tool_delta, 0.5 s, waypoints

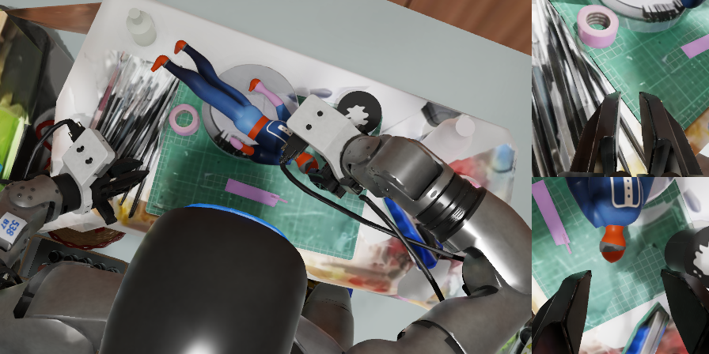R 80 837 165, -27 94 22, 64 0 77, 49. L -175 893 162, 70 60 38, 60 -22 -77, 13. Camera 942, 0 99 17, 100 0 0

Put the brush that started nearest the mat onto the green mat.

R456508479500495500501 L471519493556486475500
